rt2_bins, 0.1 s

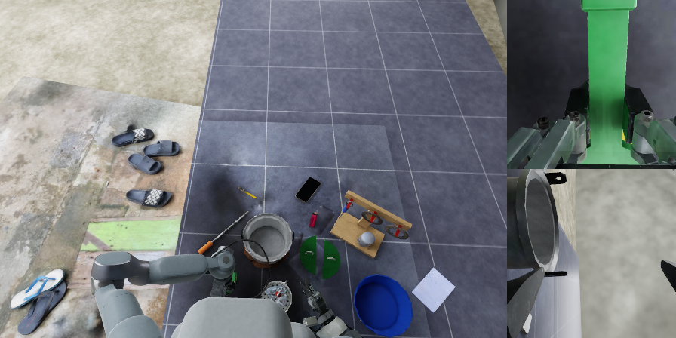R 241 -188 300, 83 56 0, 0 0 100, 94. L 209 118 95, -22 4 -98, 16 99 0, 20. Camera 73 -28 1434, 49 3 -87, 4 -100 -1

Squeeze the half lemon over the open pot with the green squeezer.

0 128 128 128 128 128 128 16 134 126 141 128 127 136 255
